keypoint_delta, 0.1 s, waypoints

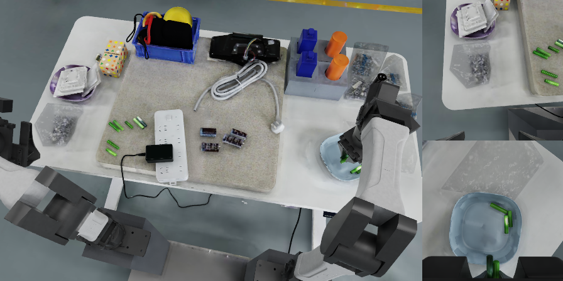R 355 770 309, 31 94 13, 46 -3 -89, 14. L -456 700 290, 14 83 55, 97 -1 -23, 73. Camera 873, 0 91 42, 100 0 0

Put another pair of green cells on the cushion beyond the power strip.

R498490499510497493498498517 L500500500500501500500501499
